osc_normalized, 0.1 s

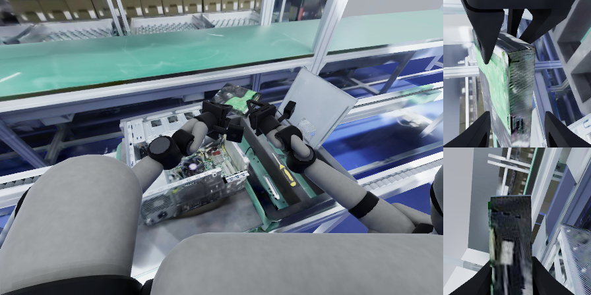R 582 -32 356, 88 47 10, 19 -16 -97, 26. L 542 41 353, 77 -60 -22, -19 12 -97, 42. Base. Camera 63 62 693, 69 0 -72, 0 -100 0

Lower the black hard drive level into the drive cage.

[0.000, 0.000, 0.000, 0.000, 0.000, 0.000, 1.00, 0.024, -0.003, -0.005, -0.008, -0.002, 0.000, 0.07, 0.000, 0.000, 0.000]
